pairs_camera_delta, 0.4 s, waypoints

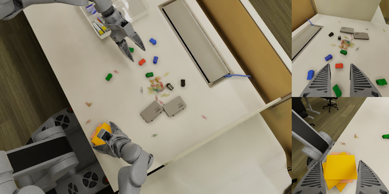R -186 170 1279, -48 -10 87, 54 -82 20, 118. L -40 -199 1342, 46 61 65, -69 71 -17, 66. Camera 1330, 0 -24 -97

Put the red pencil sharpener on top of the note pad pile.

R: position x=-1 y=-10 z=-42 rotation rx=+0.0 ry=-0.2 rz=-0.1 grip=+2 | L: position x=+0 y=+1 z=+3 rotation rx=+0.1 ry=+0.0 rz=+0.2 grip=+1
